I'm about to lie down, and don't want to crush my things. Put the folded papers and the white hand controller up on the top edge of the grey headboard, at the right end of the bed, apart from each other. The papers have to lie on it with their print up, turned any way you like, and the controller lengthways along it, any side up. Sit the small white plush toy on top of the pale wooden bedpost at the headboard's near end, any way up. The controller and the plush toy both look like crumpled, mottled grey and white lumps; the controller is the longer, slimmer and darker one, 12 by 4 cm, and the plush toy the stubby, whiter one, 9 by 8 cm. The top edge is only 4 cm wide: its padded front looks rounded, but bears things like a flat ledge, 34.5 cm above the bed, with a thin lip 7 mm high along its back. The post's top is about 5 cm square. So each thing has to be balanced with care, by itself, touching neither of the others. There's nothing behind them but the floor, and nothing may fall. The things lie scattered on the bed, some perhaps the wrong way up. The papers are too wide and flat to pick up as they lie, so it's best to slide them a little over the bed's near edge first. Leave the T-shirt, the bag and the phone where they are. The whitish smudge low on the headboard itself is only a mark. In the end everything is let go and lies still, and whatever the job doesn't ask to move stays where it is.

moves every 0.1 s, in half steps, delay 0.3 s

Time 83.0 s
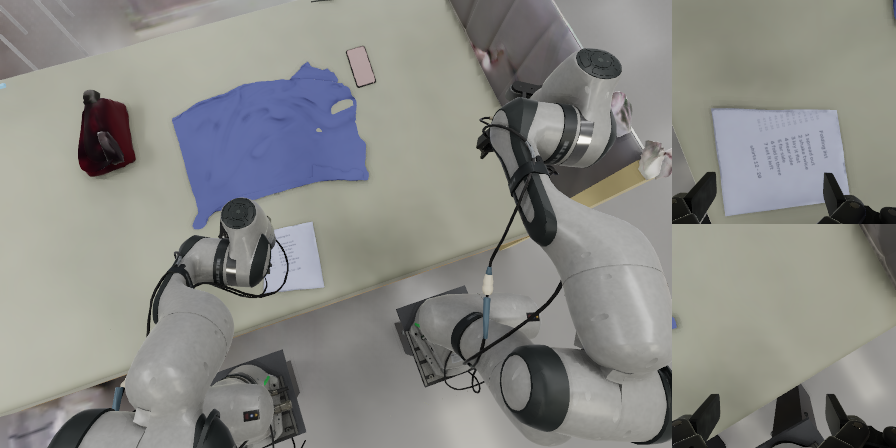C574 R596715353499600500597501475088e581638234 L449770308499600500498500600090e439633213

R502500494
hold
hold
hold
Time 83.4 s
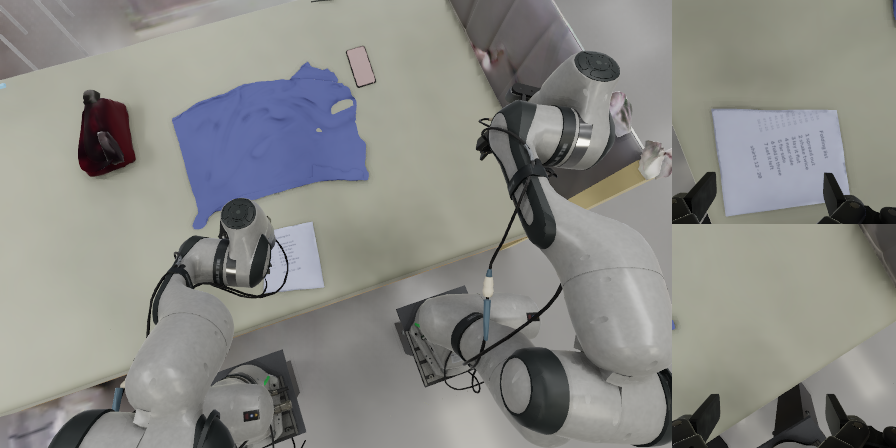C574 R596716352499600500596501473088e581638233 L449770308499600500498500600090e439633213

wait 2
L489518500
L476538502
L463560502
L450576503
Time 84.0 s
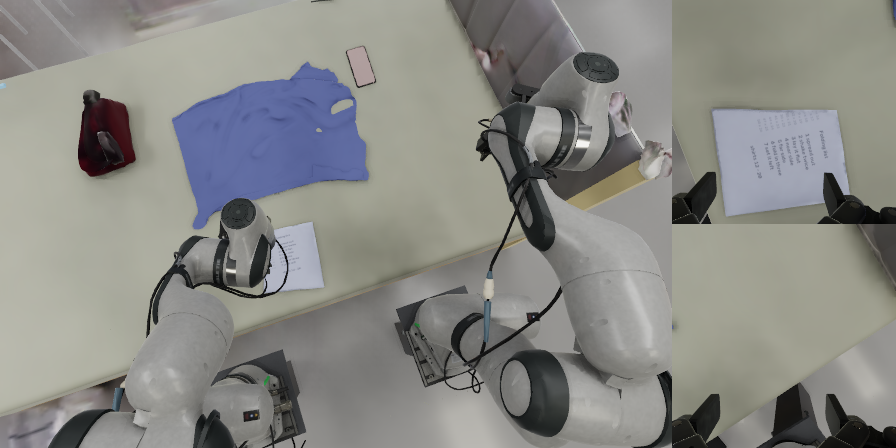C574 R596716351500600500596500472088e581638232 L449770308499600500498500600090e439633213

L440586506
L437590509
L439592510497502501500
L443592511
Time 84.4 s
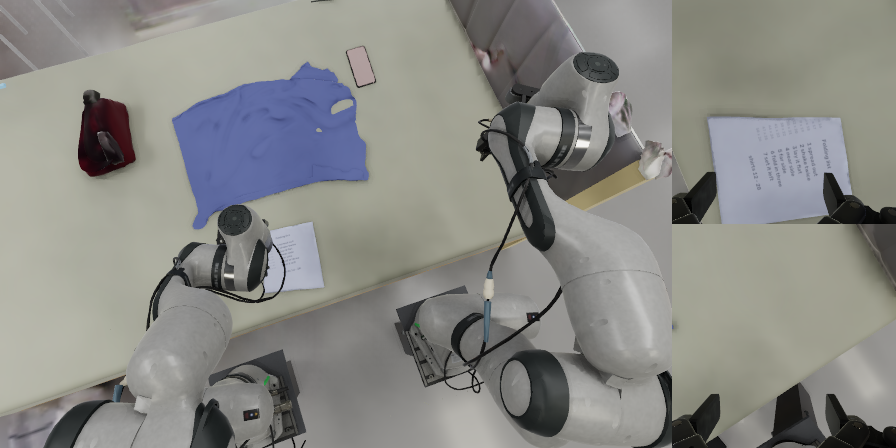C574 R596716351500600500596500472088e581638232 L446776307500600501498499600090e438634217

L450596509
L457594508
L469574508
L479568510
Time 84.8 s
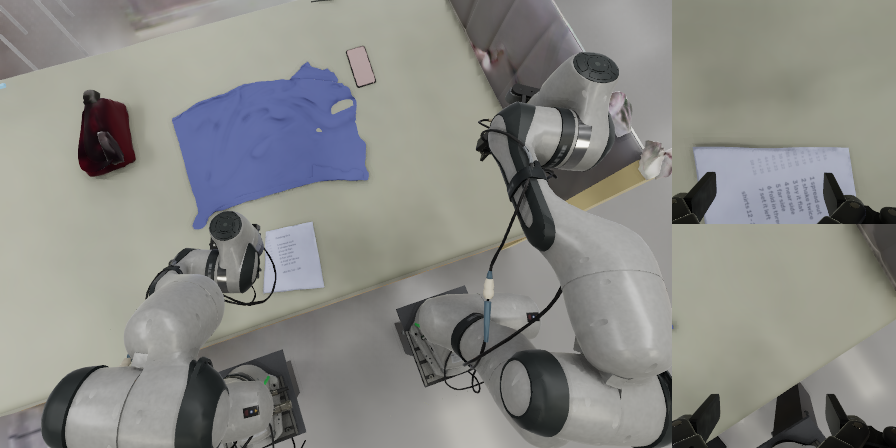C574 R596716351500600500596500472088e581638232 L438788307500600501498499600090e435635229

L487560512
L490554516
L493550514
L495546513
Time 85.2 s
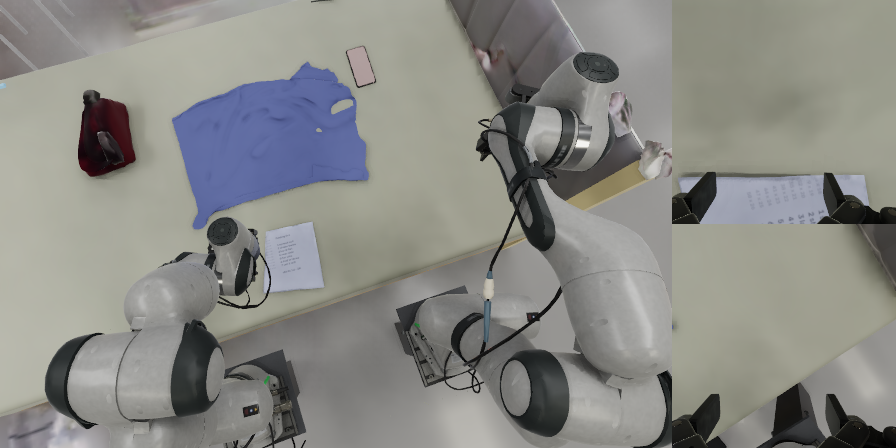C574 R596716351500600500596500472088e581638232 L434798307500600501500499600090e432638239

L497536514
L498532512
L498530512
L498526512
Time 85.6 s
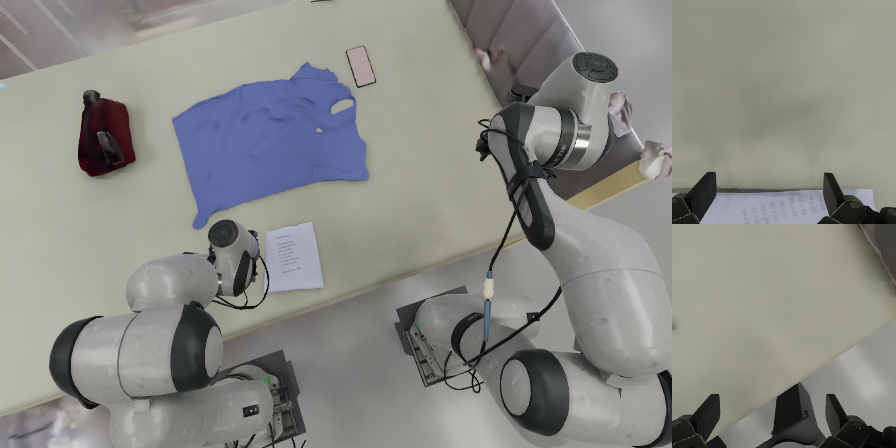C574 R596716351500600500596500472088e581638233 L434803307500600501500499600090e430641245

L496526511
L496526511
L496526511
L497528509
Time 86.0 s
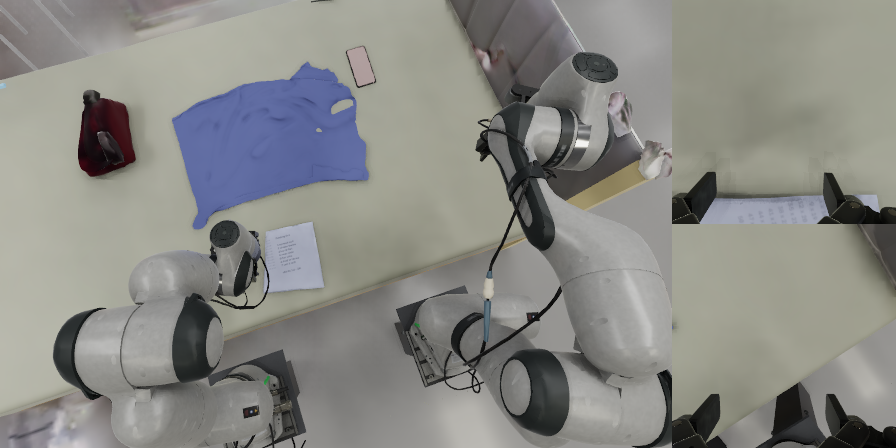C574 R596716351500600500596500472088e581638233 L434805307500600501500499600090e430642248

L497524509
L497522509
L497518509
L496516511
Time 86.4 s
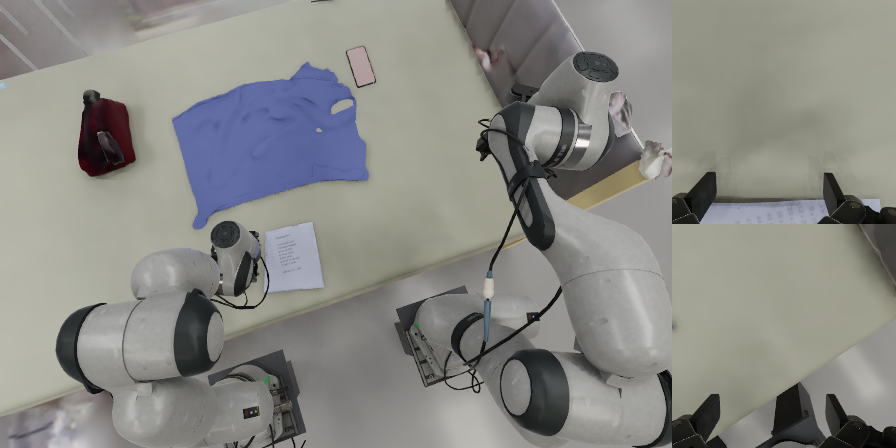C574 R596716351500600500596500472088e581638233 L434807307500600501500499600090e429643250

L497514509
L497514509
L497512508
L498510506
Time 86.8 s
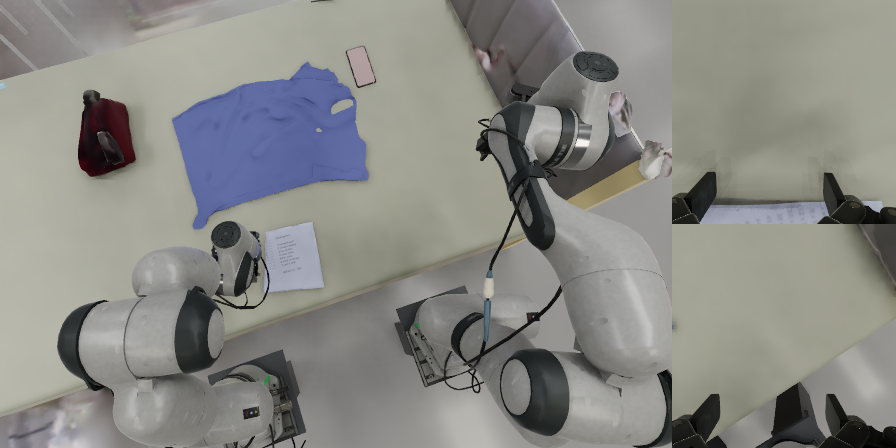C574 R596716351500600500596500472088e581638233 L434808307500600501500499600090e429644251

L499506504
hold
hold
hold
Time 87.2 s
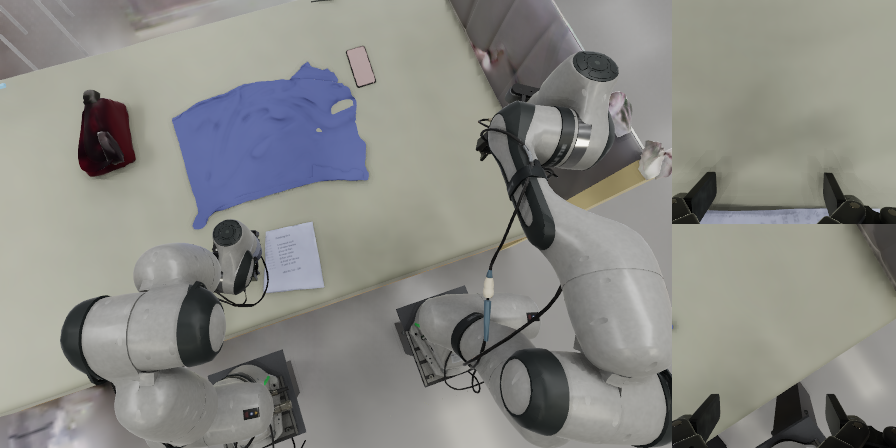C574 R596716351500600500596500472088e581638233 L434809308499600500498500600090e429645253

L499496497
L499496497
L499496497
L499496497
L499496497
L499496497
L499496497
L499496497
L499496497
L499496497
L499498496
L499498496
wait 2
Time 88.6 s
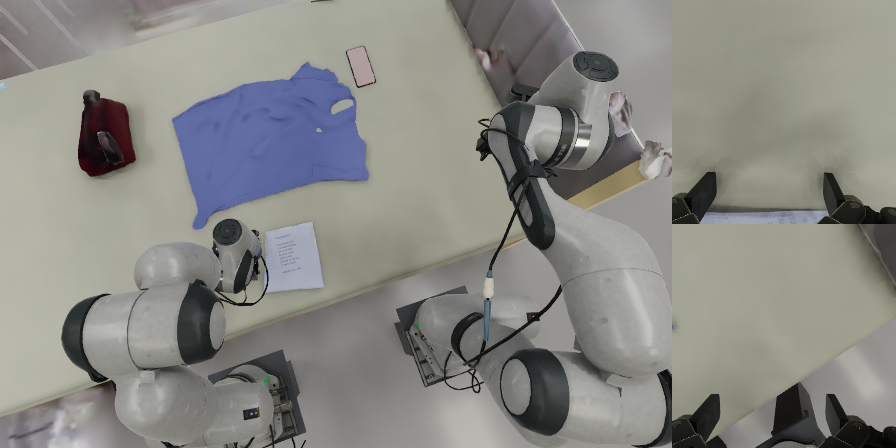C574 R596716351500600500596500472088e581638233 L433809309499600500498500600090e429645253

hold
hold
hold
L508504501
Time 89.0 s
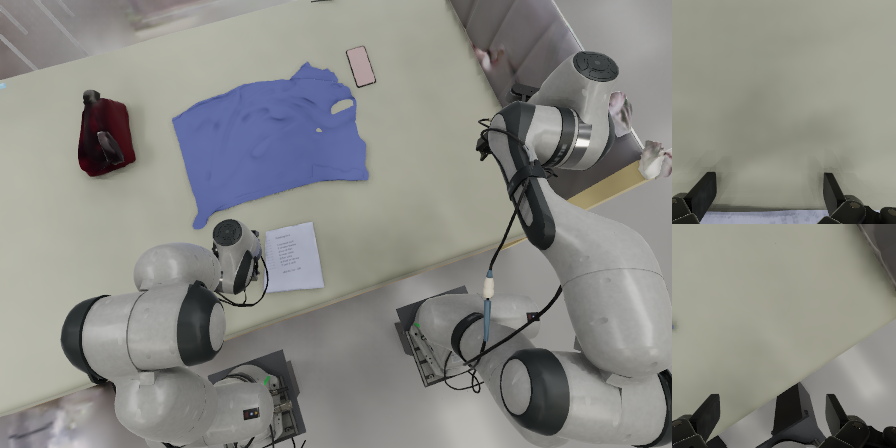C574 R596716351500600500596500472088e581638233 L434809308499600500498500600090e429645253

L516504502
L525506501498502499500
L532508501
L538508507498508499500
L542508513498512499500
L546508519498516499500
L547508523498520499500
L549510524498524499500
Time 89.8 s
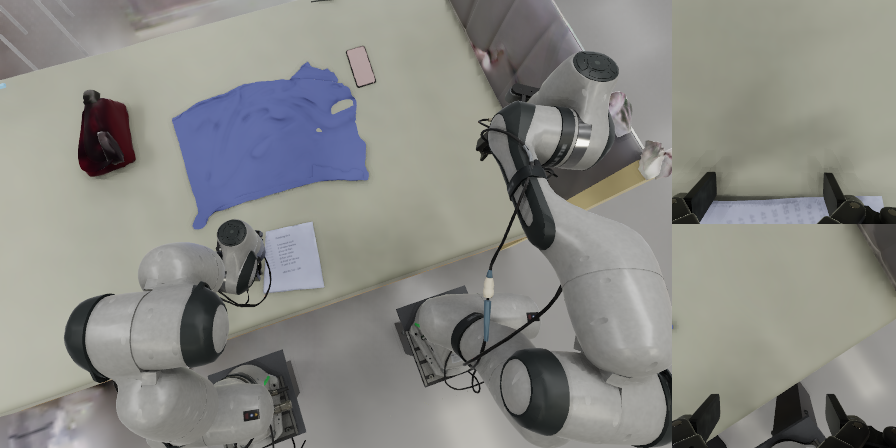C574 R596716351500600500596500473088e581638233 L437809308499600500501500600090e431645253

L547512523496524499500
L548514520496526501500
L548516520494526500500
L549518518494526500500
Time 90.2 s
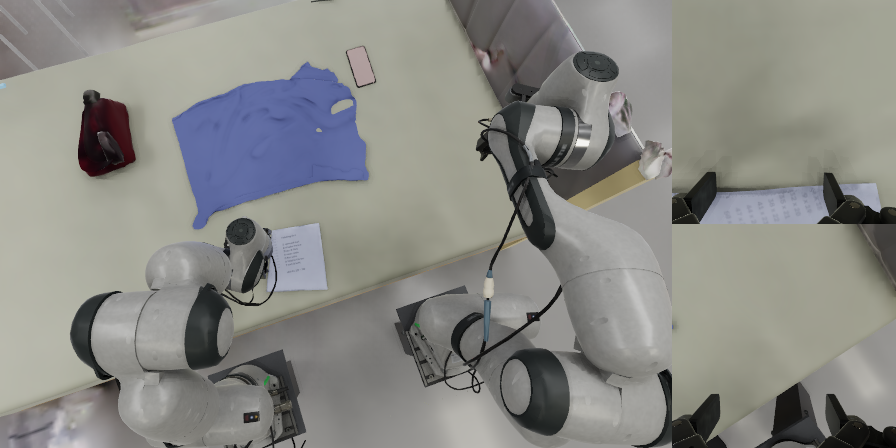C574 R596716351500600500596500473088e581638233 L442808311500600502510498600090e432645253

L549518518494526500500
L548518515494526500500
L548518513494526500500
L549518511493526502500
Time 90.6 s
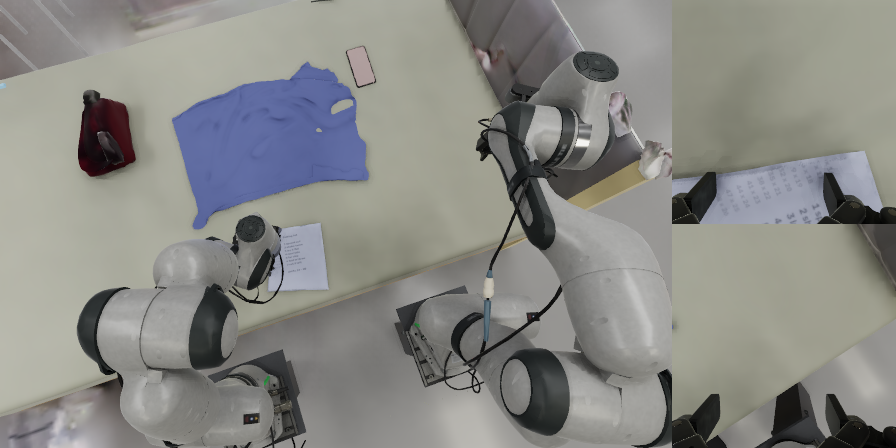C574 R596716351500600500596500473088e581638233 L448808313500600503521497598090e434645254

L549518511493526502500
L550518508493524502500
L550518503494520500500
L549518499494516500500
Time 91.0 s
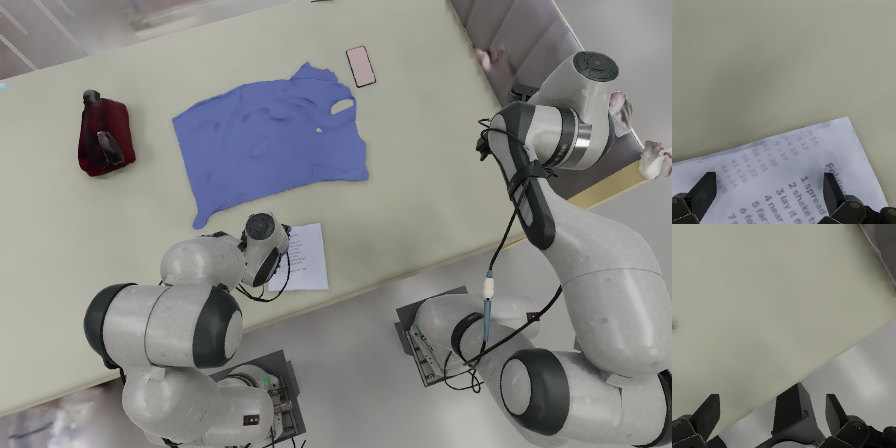C574 R596716351500600500596500473088e581638233 L454808314500600503532497595090e436646255

L548518496494514500500
L548518492493512502500
L549518488493508502500
L549518484495504502500
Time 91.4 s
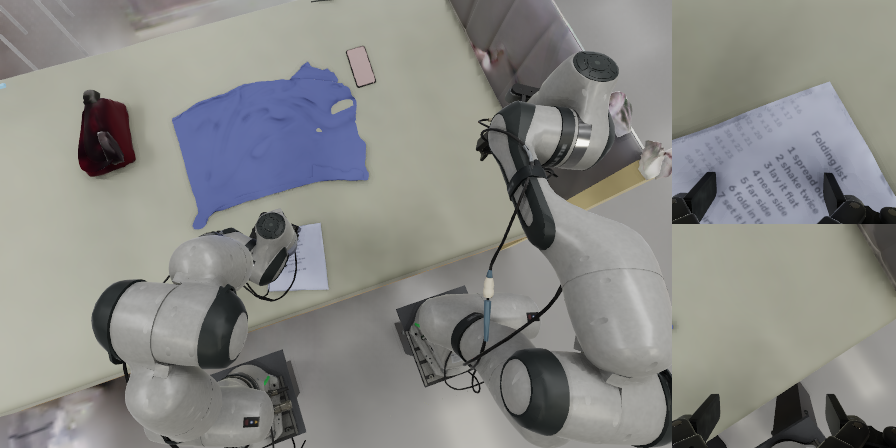C574 R596716351500600500596500473088e581638233 L460808314500600503540497592090e438646255

L549518482
L547518481
L545518480
L542518479
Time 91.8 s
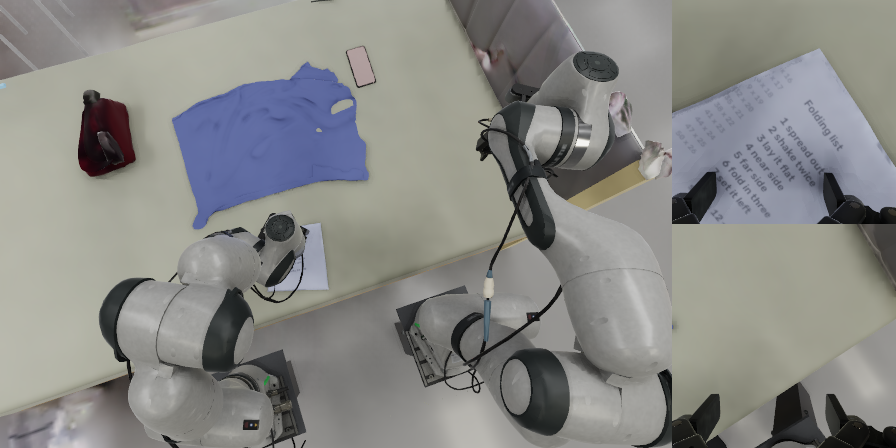C574 R596716351500600500596500473088e581638233 L466808312500600503544498590090e440646255

L542518479
L540518478
L537518480
L528518482
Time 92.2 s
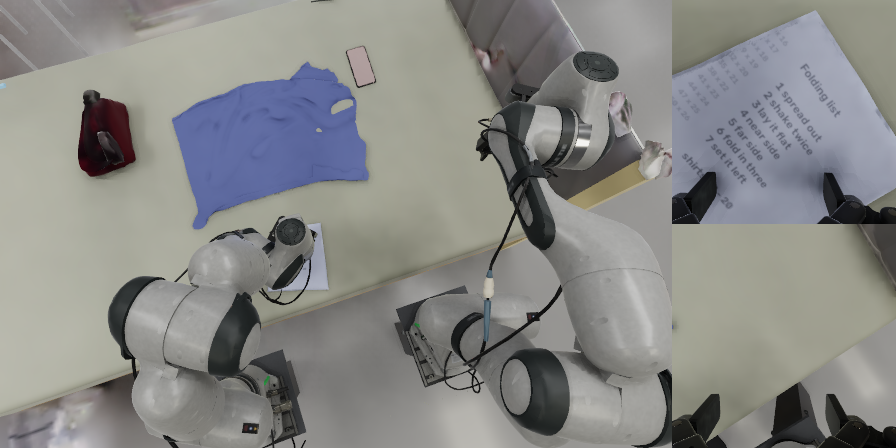C574 R596716351500600500596500473088e581638233 L473808310500600502544498590090e443646254

L523518483
L521518484
L518518485
L521518484
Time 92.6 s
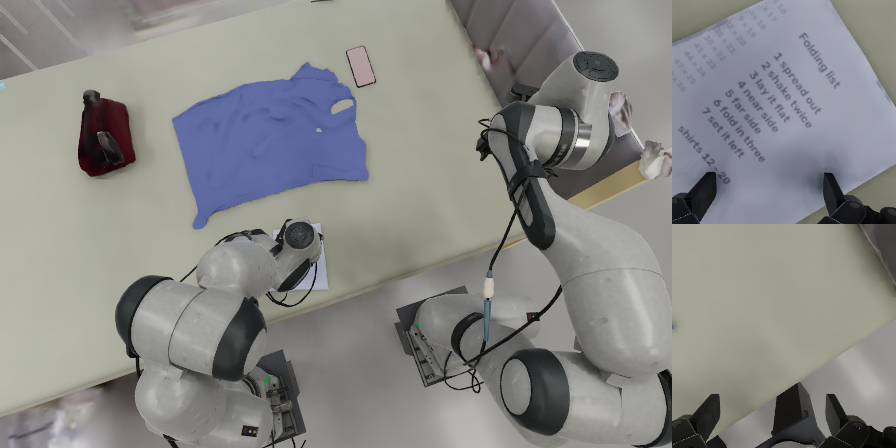C574 R596716351500600500596500473088e581638233 L477808308500600502544498590090e445646254

L523518485
L523518483
L518518485
L512518490
